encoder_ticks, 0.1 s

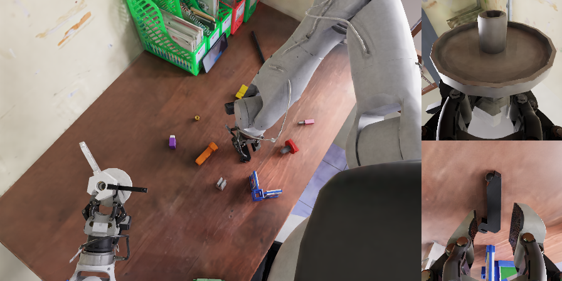R joints 39 -27 -84 -118 98 31 -17, 228 -358 26, 0 0 -100, -84 -55 0, 39. L joints 42 -79 -38 -48 -103 41 -41, 513 -65 223, 24 -96 16, 96 26 10, 28. Camera 229 -14 903, 12 -34 -93, -94 -34 0
2486,1743,1087,700,3161,2398,1855,39,2522,1153,1616,1497,877,2512,1577,28

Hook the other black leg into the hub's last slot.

2444,1732,1110,717,3162,2382,1853,40,2522,1153,1616,1497,877,2512,1577,0
